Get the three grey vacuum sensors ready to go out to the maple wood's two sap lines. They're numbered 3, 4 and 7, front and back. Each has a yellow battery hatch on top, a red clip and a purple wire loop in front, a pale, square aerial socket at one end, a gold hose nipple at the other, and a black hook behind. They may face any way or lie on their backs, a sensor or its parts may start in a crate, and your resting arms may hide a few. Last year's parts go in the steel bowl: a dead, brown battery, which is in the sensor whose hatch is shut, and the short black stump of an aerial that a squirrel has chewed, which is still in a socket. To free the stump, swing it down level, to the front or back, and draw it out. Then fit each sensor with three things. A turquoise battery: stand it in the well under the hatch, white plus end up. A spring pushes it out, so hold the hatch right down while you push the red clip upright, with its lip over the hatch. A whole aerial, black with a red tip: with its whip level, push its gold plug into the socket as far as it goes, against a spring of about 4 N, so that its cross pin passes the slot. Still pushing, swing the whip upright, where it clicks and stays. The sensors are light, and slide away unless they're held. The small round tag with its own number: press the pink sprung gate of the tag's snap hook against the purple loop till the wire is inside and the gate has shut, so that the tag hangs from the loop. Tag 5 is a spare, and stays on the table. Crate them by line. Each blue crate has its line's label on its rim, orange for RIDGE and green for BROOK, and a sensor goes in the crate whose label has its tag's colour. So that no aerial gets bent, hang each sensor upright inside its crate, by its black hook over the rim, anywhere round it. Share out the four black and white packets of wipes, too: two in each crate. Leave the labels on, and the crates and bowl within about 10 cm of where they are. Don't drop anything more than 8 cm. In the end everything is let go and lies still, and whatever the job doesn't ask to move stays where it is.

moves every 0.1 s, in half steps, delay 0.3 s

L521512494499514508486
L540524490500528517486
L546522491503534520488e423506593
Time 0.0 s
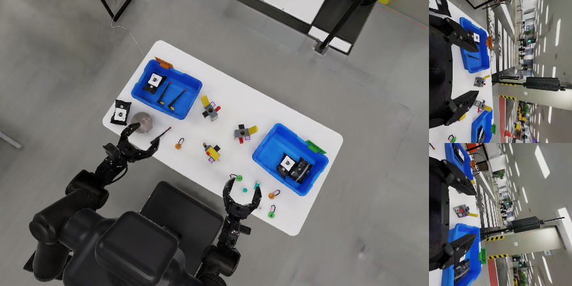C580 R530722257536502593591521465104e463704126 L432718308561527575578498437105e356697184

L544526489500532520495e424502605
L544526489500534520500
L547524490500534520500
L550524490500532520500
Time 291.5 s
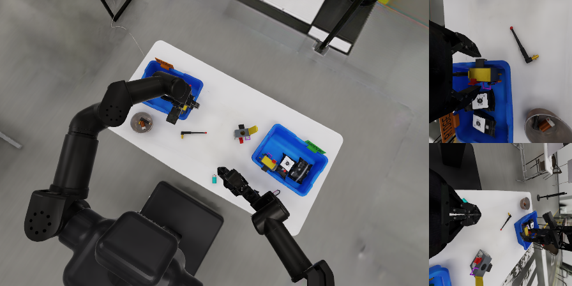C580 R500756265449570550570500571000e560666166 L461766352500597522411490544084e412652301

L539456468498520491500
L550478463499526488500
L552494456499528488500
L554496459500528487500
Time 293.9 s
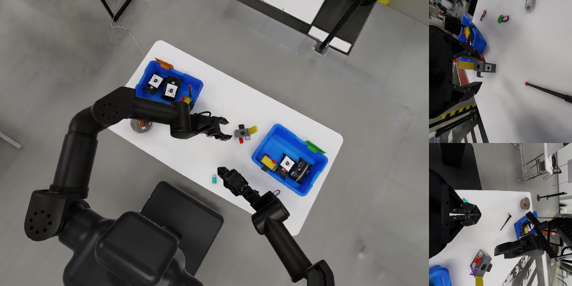C580 R500756265449570550570500571000e560666166 L514760313559581508481504598063e412653301

L510512490503506498500
L510510493503506498500
L507512492503506498500
L508510491502504496500
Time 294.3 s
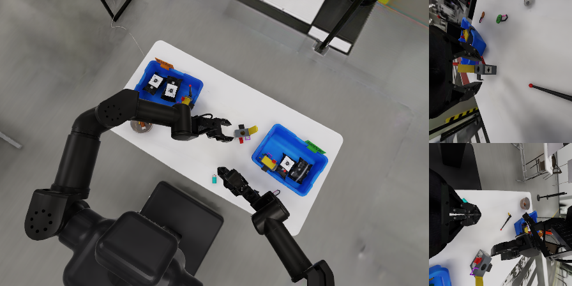C580 R500756265449570550570500571000e560666166 L517761311562578507486502599063e414656300

L507512492502504499500
L502510496
L502504499e496510501
Le493510500
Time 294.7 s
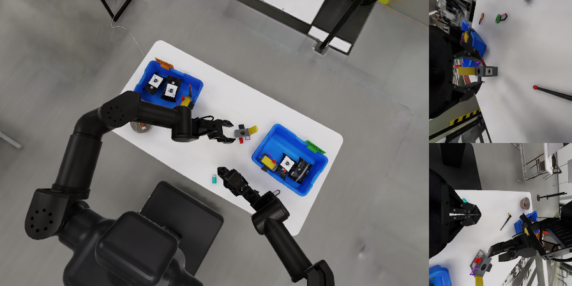C580 R500756265449570550570500571000e560666166 L519763310564577507489501599063e414657300

hold
hold
L497502502
hold
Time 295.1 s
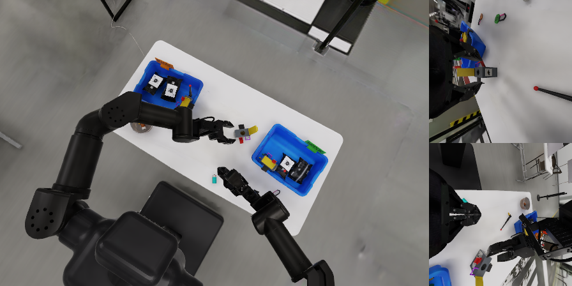C580 R500756265449570550570500571000e560666166 L519763309564577506490500599063e415659300

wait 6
L506516501
L510528503
L509522498
L506518501500498500500
L510518503
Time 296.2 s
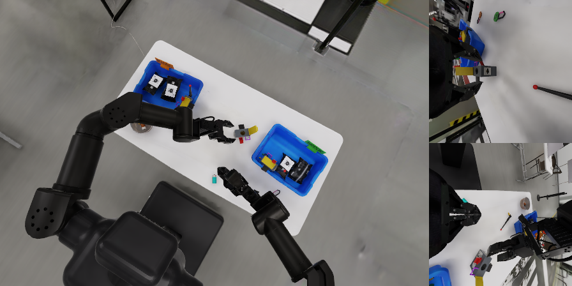C580 R500756265449570550570500571000e560666166 L519765310564577507490500599063e415660299

L507518500
L507514500e501522494
L506512501e498520497
L506510498
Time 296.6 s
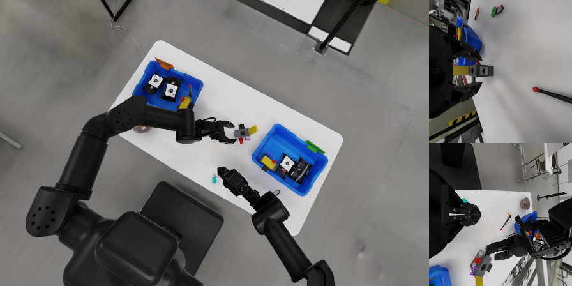C580 R500756265449570550570500571000e560666166 L521770311563577507489500599063e417664298

L507510500
L509510496
L506504498500500497460
L503500498500500497460
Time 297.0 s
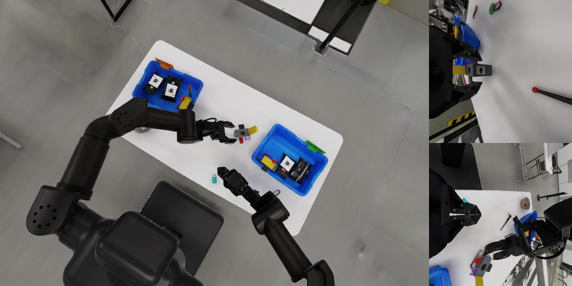C580 R500756265449570550570500571000e560666166 L521773311563577507488500599063e418667297

L502500499500500500460
L503500498500500500462
L503500498500500500461
L500500497500500500461
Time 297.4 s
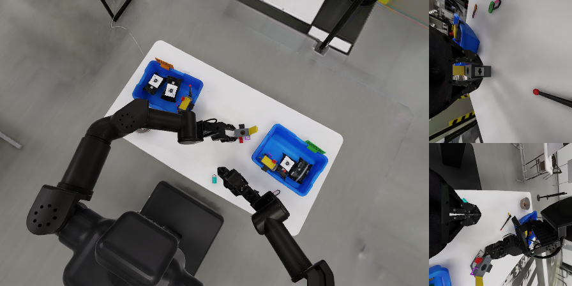C580 R500756265449570550570500571000e560666166 L522773311564577508488500599040e418668297

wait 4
L499468498500502500490
L498436497500504500490
L483434498500520497490
L466454488502534496490
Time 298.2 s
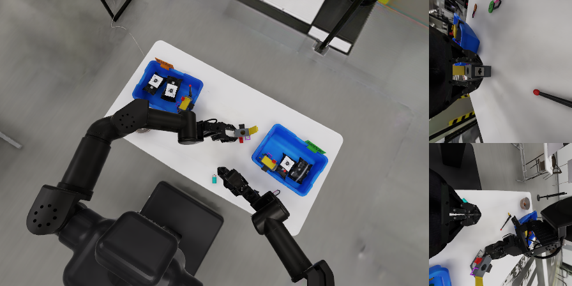C580 R500756265449570550570500571000e560666166 L522773310563577507489500599040e418667297

L448478484502536499490
L449480478500536500490
L451480482502536499490
L450484483502536499490
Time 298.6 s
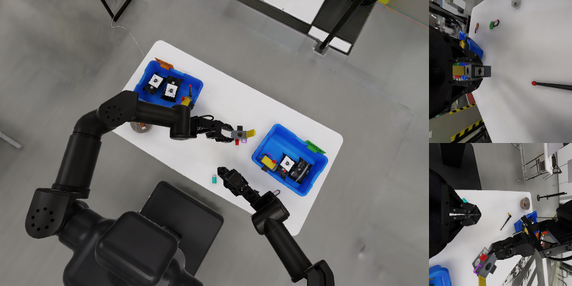C580 R500756265449570550570500571000e560666166 L516764307564577496506500600040e411659301

L448488481502536499490
L447490480502538499490e464494505
L447492480502538499490e468498504
L450492480500536497490
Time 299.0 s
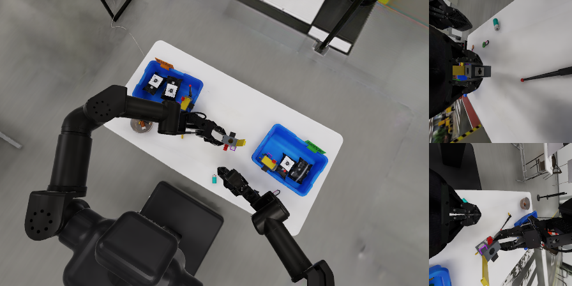C580 R500756265449570550570500571000e560666166 L504761301560577478534500594040e404655303

L449494478499536498490
L447498482500536500490
L448500484502536499490
L448500484502536499490
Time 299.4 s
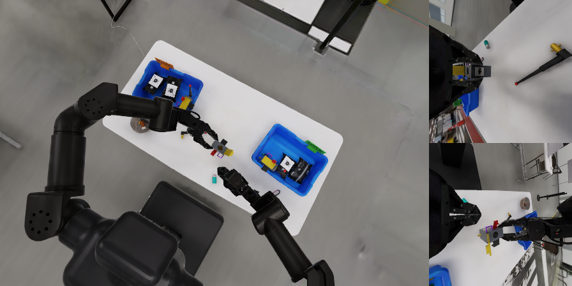C580 R500756265449570550570500571000e560666166 L493761295552577462559500581040e399654303

L447504482502536499490
L446506481500536500490
L468504491500520500490
L476506495502516499490
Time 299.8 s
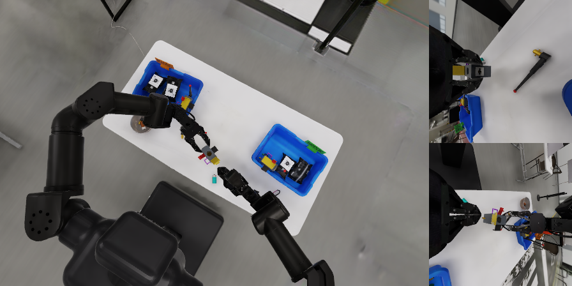C580 R500756265449570550570500571000e560666166 L481761290539577449579500561040e397655304

L470506487502524499490
L466510488500522500490
L484504495500512500490
L486506498500510500490
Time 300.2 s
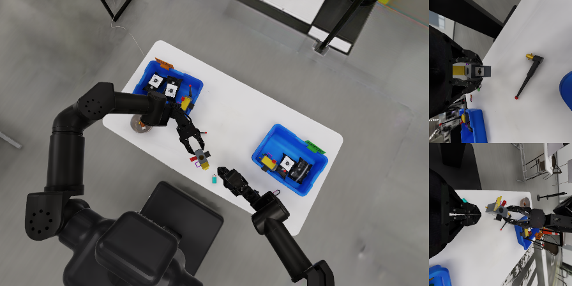C580 R500756265449570550570500571000e560666166 L473762287529577443589500545040e396656303

L485506494500512500490
L486508495500512500490
L489504496500510500490
L489504498500508500490
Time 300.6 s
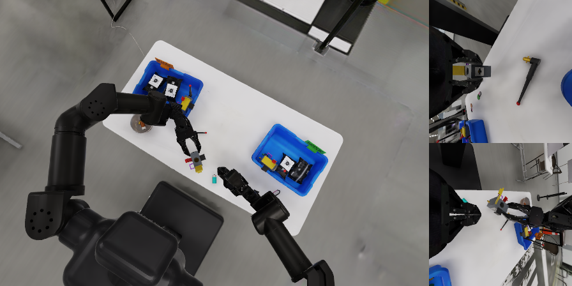C580 R500756265449570550570500571000e560666166 L469764285523577440594500535040e397658303

L488504497500510500490
L488506497500510500490
L493504498500506500490
hold
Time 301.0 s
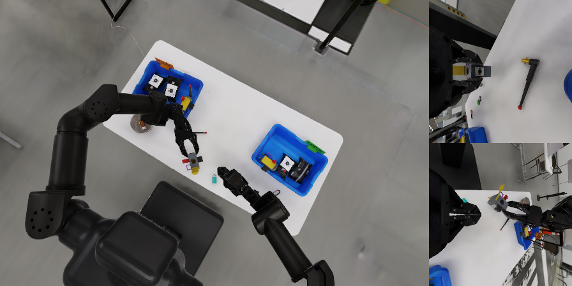C580 R500756265449570550570500571000e560666166 L466765284518577438596500528040e398659303

hold
hold
hold
L500512503502498499490
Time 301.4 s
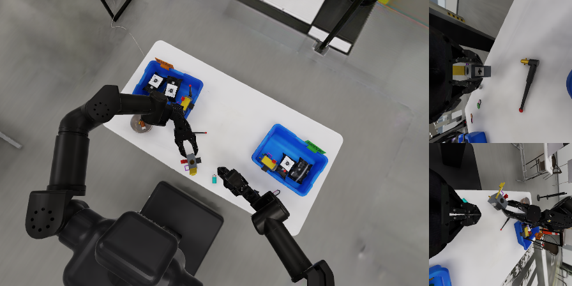C580 R500756265449570550570500571000e560666166 L465766283516577438597500525040e399660303

L500520503
L500522500500496500490
L501518502
L501516502500496500490
L502512503
L501512502
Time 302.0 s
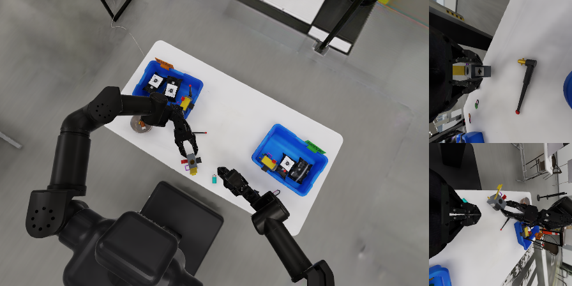C580 R500756265449570550570500571000e560666166 L465769283517577438596500526040e399662302

L503512500
L504510499
L506504501500498497514
L504500502500498497514
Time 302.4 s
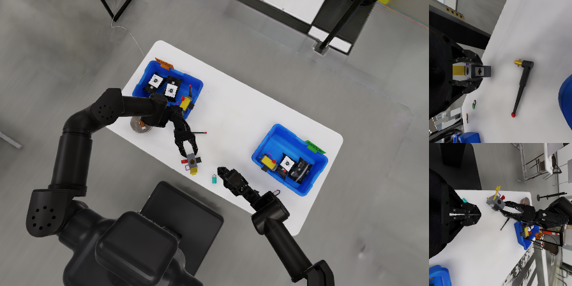C580 R500756265449570550570500571000e560666166 L464772284517577439596500528040e400664302

L501500502500500500512
L500500500500500500505
hold
hold
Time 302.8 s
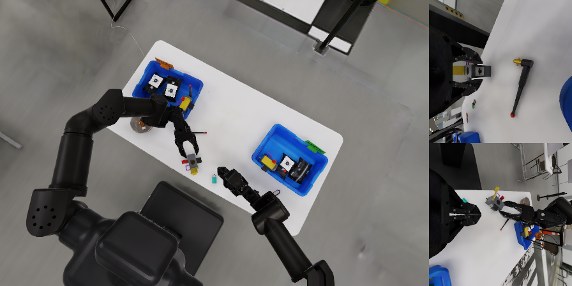C580 R500756265449570550570500571000e560666166 L465773284518577439596499528050e400665302

hold
hold
hold
hold
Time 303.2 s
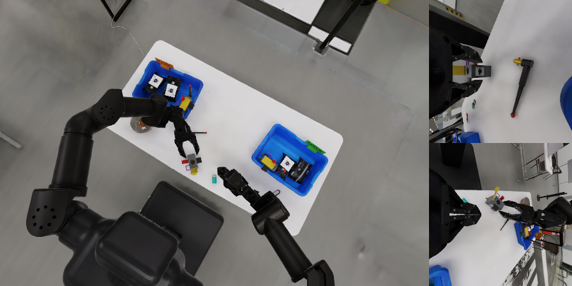C580 R500756265449570550570500571000e560666165 L465773284518577439596499528052e400665302

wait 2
R524500485499502498500 L497472510
R547500472498506497500 L494446519
R559502466498510497500 L516444531503504500492
R553500468498508497500 L534456532503508500492
R554502465496508498500 L557472520503510500494
R555500466496508498500 L567486512504510499500
R534502479 L568496491503510500500
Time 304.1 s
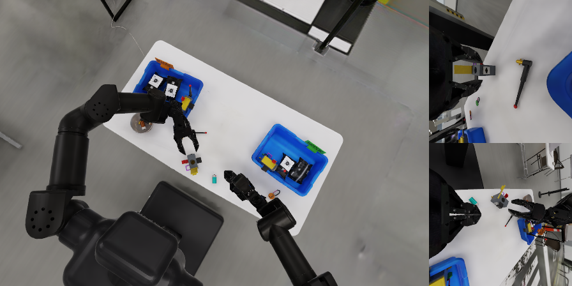C580 R509756260453572551574500568000e560663159 L466764287517577439596500526049e400661302

R511500494 L565502484503510500500
L561506472503510500500
L555508464503510500500
L546512455503510500500
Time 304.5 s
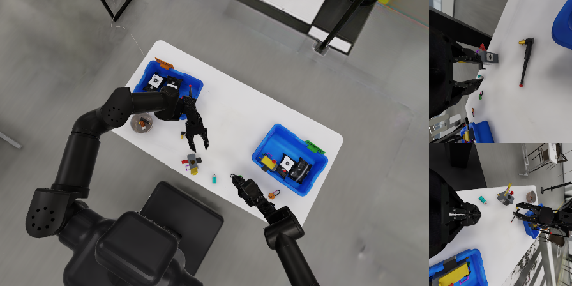C580 R518756255456573552576500564000e559660153 L481762288512579440598500518045e412663300

L542516449503510500500e533524480
L531520444501512502500e525524484
L528520434500512500500
L516522441503510500500
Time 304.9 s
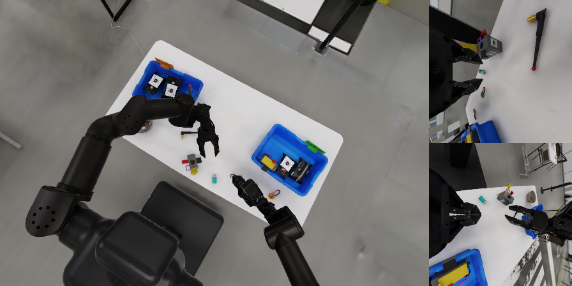C580 R517756255456573552576500565000e559660153 L491764280507581441599500511045e422666296

L504518449501508502500
L498516461501508502500
L499508478e494514499
L496508481e488516501
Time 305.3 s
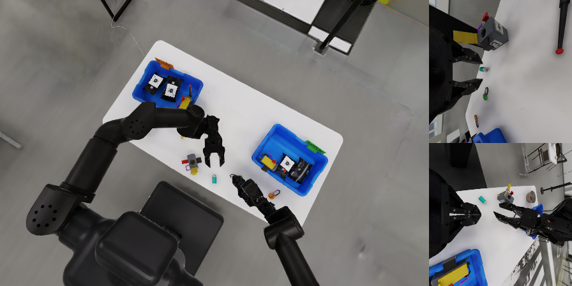C580 R517756255456573552576500565000e559660153 L495768269503581441600499505045e426668293

L496508478500502500500
L496508475
L496506481
L495506486501504502500e492514499
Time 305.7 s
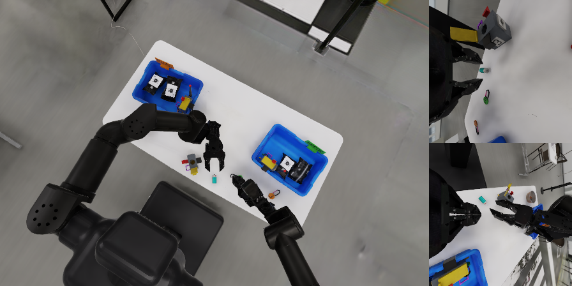C580 R517756255456573552576500565000e559660153 L494770264501582442600500502045e425670293

L496506488e492516499
L500504483
L496504485500504500500
L497504492
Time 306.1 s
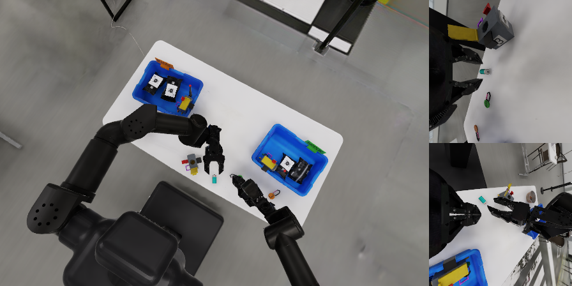C580 R517756255456573552576500565000e559660153 L493771261500582443600500500045e425671293

L498502494
L498502497
hold
hold
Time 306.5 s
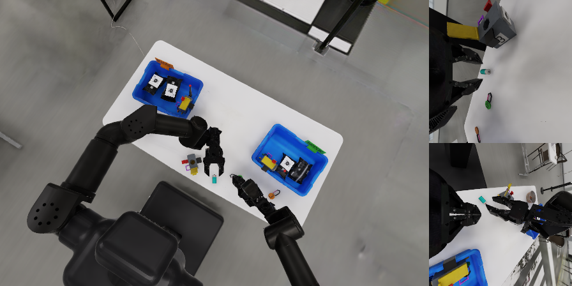C580 R517756255456573552576500565000e559660153 L493772259499582443600500499045e425672292

L500516493
L500528490
L498524491
L499520496
L502518496e494528489
L500518493e493530490
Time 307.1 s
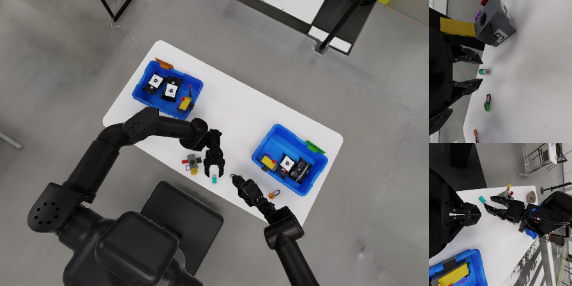C580 R517756255456573552576500565000e559660153 L493775258499582443600500498045e425674291

L502514493
L502510499
L502510496
L501510494
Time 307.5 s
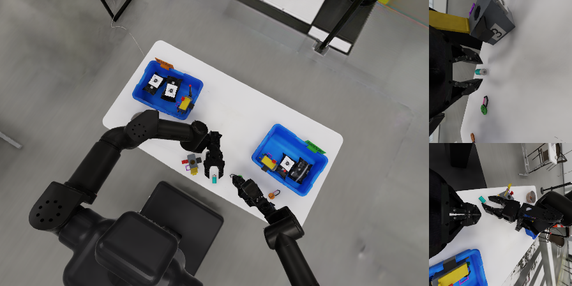C580 R517756255456573552576500565000e559660153 L493779256498582443600500498045e425679289

L502510496
L502506499498498501460e495516494
L502502499498498501460e493514498
L502500499499498498466
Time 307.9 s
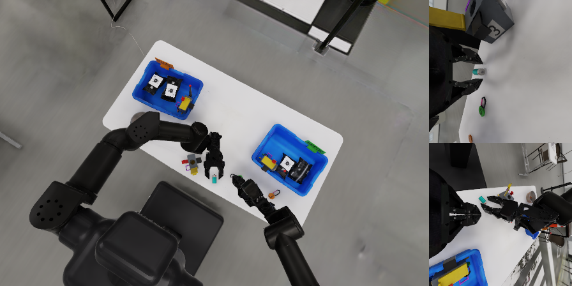C580 R517756255456573552576500565000e559660153 L493781256499582443600500498045e425680288

L500500503500500500480
L500500503500500500480
L501500502500500500480
hold
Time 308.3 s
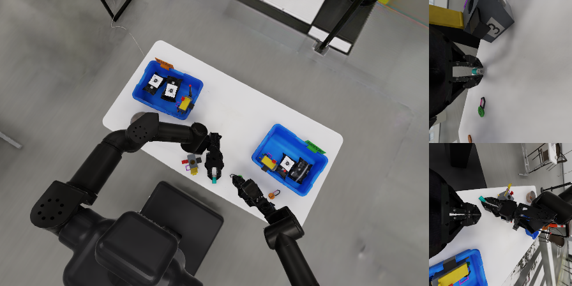C580 R517756255456573552576500565000e559660153 L493782255499582442600500499022e425682288

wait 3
L500470500500498500490
L501438502501496502490
L507446510502482506490
L507474512501468512490
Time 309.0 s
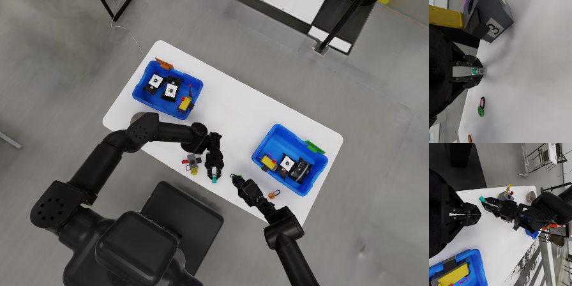C580 R517756255456573552576500565000e559660153 L493781255499582442600501499022e424681288

L500490513499464516490
L504486515500464513490e476496511
L506484515500464513490e476498511
L504486509498464514490
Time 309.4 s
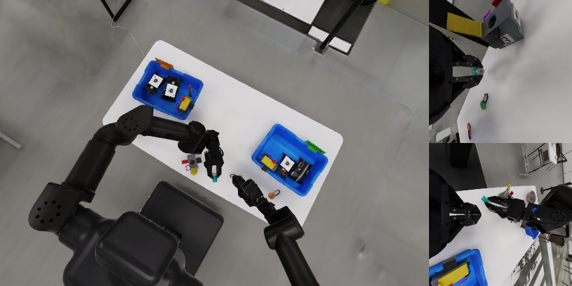C580 R517756255456573552576500565000e559660153 L494774257503582443598508516022e420676293

L503486508497466512490
L501486512497466512490
L502486516498464514490
L502484513497464512490
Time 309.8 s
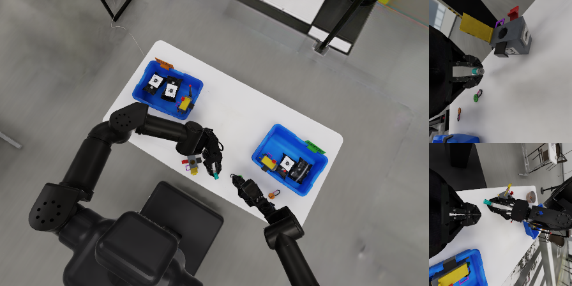C580 R517756255456573552576500565000e559660153 L494772260509583444589518542022e416675295

L502484513494464512490
L498486514495464514490
L498488511495464514490
L500486510494464512490
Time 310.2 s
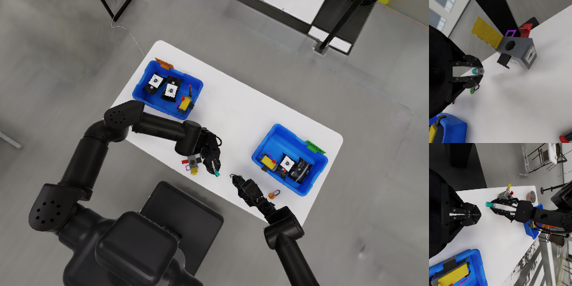C580 R517756255456573552576500565000e559660153 L495769264516582446570529565022e413673297

L497486512492464513490
L496486511491464512490
L497488512491464512490
L495488514491464512490
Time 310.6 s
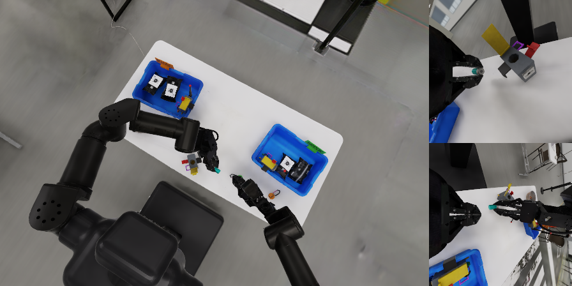C580 R517756255456573552576500565000e559660153 L494767266522583448549537579022e410674297

L497488512491464512490
L495488514490462513490
L494488512488464511490
L492488513488464511490
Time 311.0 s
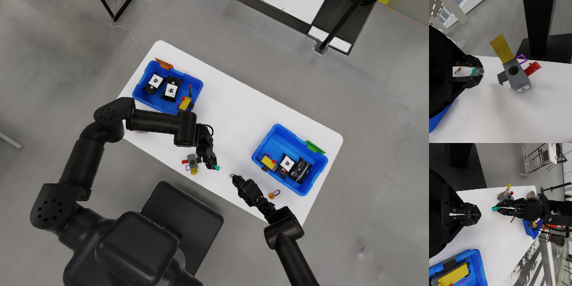C580 R517756255456573552576500565000e559660153 L493765269528582450523545586022e407676297

L491488512487464512490
L491488512486464511490
L492490513487464510490
L488490511486464511490
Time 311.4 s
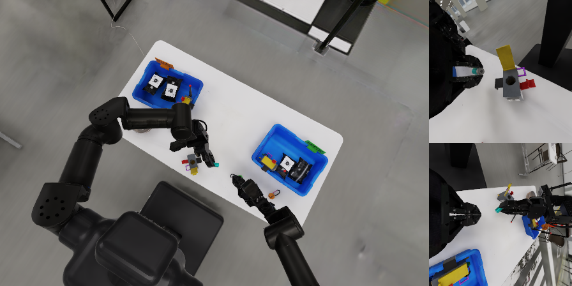C580 R517756255456573552576500565000e559660153 L492762271534581452495553585022e403679297

L490490510486464511490
L491490512486464511490e463524488
L494494505491480504490e478518491
L498498501497494500490
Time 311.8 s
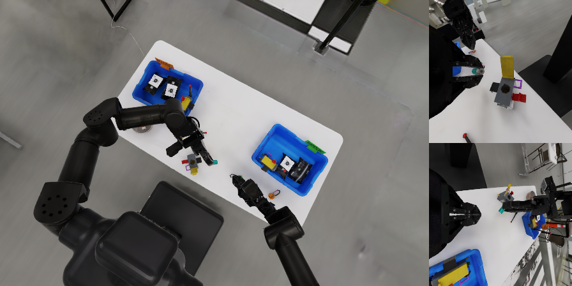C580 R517756255456573552576500565000e559660153 L490760273540579454469559575022e397682296

hold
hold
hold
hold
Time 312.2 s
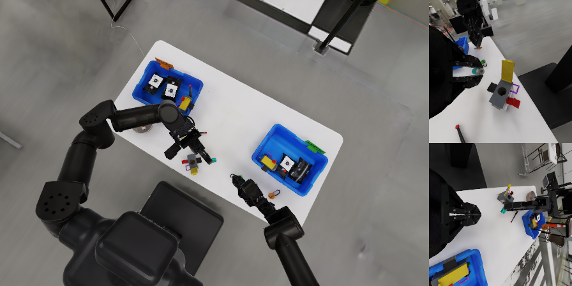C580 R517756255456573552576500565000e559660153 L489760275543578455458561567022e393685295

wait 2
L495494504494486505490
L490492507486470508490
L486494508483466510490
L484496505483466510490
L488492504482466509490
L484494502482466509490
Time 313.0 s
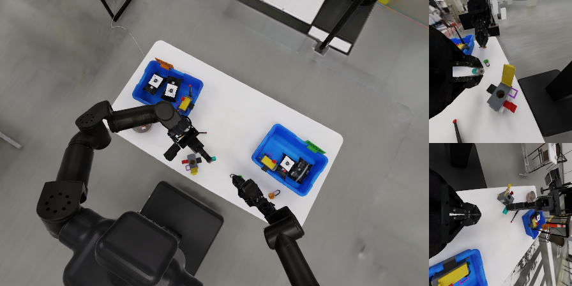C580 R517756255456573552576500565000e559660153 L489758276546577457447563557022e389686294

L484494502482468509490
L483494500482468509490
L483494500480468507490
L483494498480468507490
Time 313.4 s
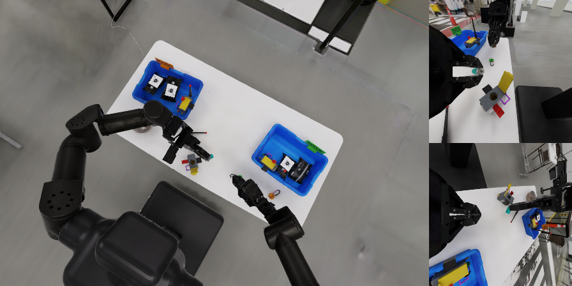C580 R517756255456573552576500565000e559660153 L486756278552575460429565529022e378687291

L483496500480468507490
L485494496479468506490
L483496498478468507490
L481496494478470507490
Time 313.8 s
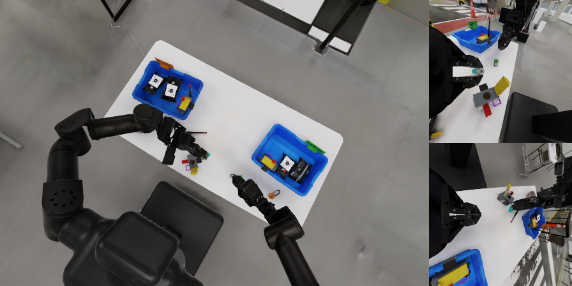C580 R517756255456573552576500565000e559660153 L483754279557573463423563504022e369688289

L482496496478470507490e462504476
L484496495478470507490e465504476
L482496493476470505490
L484496495476470505490
